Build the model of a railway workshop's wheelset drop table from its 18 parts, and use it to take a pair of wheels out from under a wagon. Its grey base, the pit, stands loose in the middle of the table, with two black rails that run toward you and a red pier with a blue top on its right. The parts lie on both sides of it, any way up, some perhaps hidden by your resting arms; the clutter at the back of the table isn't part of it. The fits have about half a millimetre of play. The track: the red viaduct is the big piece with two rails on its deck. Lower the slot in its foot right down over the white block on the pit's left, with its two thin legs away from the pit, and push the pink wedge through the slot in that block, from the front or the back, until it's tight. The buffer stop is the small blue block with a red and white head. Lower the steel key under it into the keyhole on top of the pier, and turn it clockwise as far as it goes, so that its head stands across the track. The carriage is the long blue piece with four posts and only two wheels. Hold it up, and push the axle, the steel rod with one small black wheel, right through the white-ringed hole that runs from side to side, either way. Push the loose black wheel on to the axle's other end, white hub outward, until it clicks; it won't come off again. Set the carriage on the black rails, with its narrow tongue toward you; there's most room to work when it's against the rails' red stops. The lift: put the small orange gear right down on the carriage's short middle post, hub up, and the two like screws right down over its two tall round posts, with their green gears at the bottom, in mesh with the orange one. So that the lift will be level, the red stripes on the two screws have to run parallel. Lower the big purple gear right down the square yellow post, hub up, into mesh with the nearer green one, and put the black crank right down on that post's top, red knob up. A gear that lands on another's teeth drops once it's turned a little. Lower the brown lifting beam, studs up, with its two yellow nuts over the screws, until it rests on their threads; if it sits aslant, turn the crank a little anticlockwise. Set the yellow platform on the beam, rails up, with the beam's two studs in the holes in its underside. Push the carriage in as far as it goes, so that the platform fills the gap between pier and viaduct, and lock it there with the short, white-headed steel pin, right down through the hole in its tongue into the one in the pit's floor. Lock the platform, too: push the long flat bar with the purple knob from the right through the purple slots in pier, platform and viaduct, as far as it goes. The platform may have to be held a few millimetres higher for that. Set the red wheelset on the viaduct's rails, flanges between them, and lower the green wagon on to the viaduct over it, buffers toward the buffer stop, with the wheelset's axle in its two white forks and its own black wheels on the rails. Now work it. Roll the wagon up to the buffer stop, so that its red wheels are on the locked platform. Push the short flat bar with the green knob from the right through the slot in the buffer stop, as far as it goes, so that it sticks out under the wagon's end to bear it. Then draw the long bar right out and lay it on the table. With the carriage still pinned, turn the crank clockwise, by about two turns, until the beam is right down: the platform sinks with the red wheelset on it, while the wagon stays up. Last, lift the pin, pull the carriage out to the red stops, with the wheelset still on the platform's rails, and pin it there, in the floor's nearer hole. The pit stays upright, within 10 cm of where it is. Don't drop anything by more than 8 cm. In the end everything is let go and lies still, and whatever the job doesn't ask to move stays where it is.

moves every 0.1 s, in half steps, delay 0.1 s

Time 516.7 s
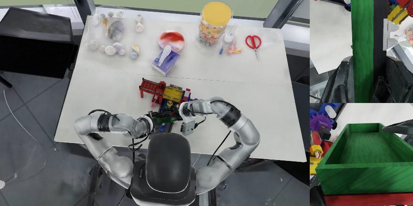C566 R516697323442580518422452460072e578663291 L511699321553573543480462590036e446668301

R500500500500498500512
hold
R500496498
R504492498
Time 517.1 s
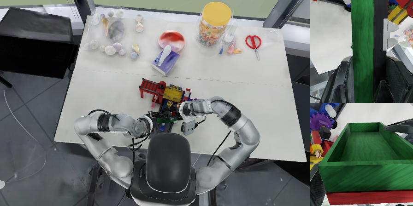C566 R516697323442580518422452459085e578663291 L510699321553573543480462590036e446668301

R510486495
R513480493
R519470490
R523464490
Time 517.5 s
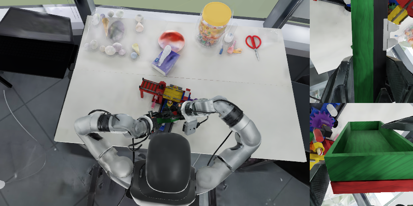C566 R518694323442580518422453459085e579662290 L510699321553573543480462590036e446668301

R531456487
R535456485
R523472488
R509490491
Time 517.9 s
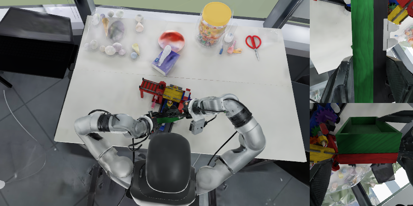C566 R523686321442579519422453459085e580659287 L510699321553573543480462590036e446668301

R503500494
R502500496
hold
hold
